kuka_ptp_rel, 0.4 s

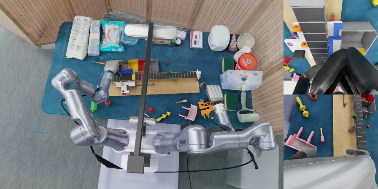R joints 10 -54 5 -111 -86 64 -7, 312 -329 166, 14 54 -83, 96 13 24, 69, tips -16 86 133, -23 146 134, -28 81 85, -45 82 78, -63 85 73. L joints -63 -73 -6 -114 8 72 31, 427 167 116, 6 -51 -86, 99 12 -1, 7, tips -6 95 112, 14 110 142, 16 84 79, 34 89 74, 51 87 66. Camera -70 -10 1304, 29 3 -96, 9 -100 0

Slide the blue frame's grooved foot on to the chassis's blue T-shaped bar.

R: GRIP(75.0)
L: PTP_REL {A1 -0.36, A2 -2.07, A3 -0.96, A4 0.21, A5 -1.14, A6 2.92, A7 -0.25}
L: GRIP(0.0)
